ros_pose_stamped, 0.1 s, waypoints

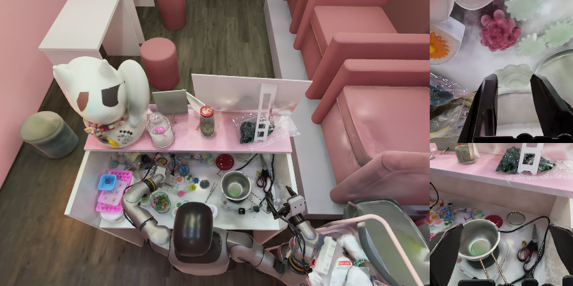R 166 -275 331, 88 38 -27, 40 -92 -1, 82. L 297 255 41, -1 37 -93, -100 8 4, 28. Camera -102 -50 1135, 51 1 -86, 2 -100 1
right_pose: {position: {x: 0.1665, y: -0.2754, z: 0.3305}, orientation: {x: -0.781, y: -0.156, z: -0.591, w: 0.128}}
right_gripper: {position: 0.0818}
left_pose: {position: {x: 0.2975, y: 0.2552, z: 0.0411}, orientation: {x: -0.665, y: 0.723, z: 0.142, w: 0.124}}
left_gripper: {position: 0.0282}

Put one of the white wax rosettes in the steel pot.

right_pose: {position: {x: 0.1665, y: -0.2753, z: 0.3305}, orientation: {x: -0.781, y: -0.157, z: -0.591, w: 0.128}}
left_pose: {position: {x: 0.3006, y: 0.2535, z: 0.0469}, orientation: {x: -0.670, y: 0.719, z: 0.133, w: 0.128}}
left_gripper: {position: 0.0000}
